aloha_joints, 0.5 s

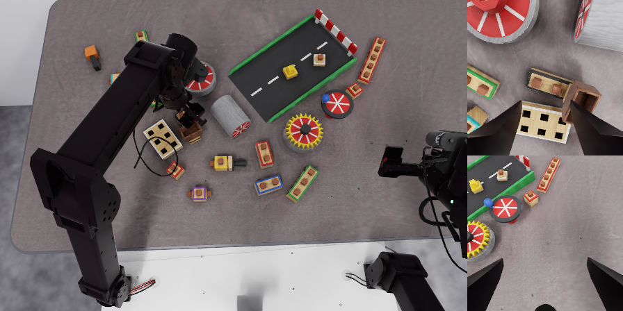R joints -8 46 47 -47 -1 0, 245 -335 191, 68 -9 -73, -13 -99 -1, 92. L joints -23 121 107 -69 -4 24, 409 147 86, 11 0 -99, -71 -70 -8, 53. Camera 76 32 765, 30 -1 -95, -5 -100 0
[-0.394, 2.120, 1.874, -1.205, -0.061, 0.414, 0.58, -0.139, 0.797, 0.823, -0.823, -0.017, -0.002, 1.00]

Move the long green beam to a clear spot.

[-0.291, 2.099, 1.798, -0.923, -0.159, -0.045, 0.59, -0.142, 0.797, 0.822, -0.822, -0.022, -0.005, 1.00]
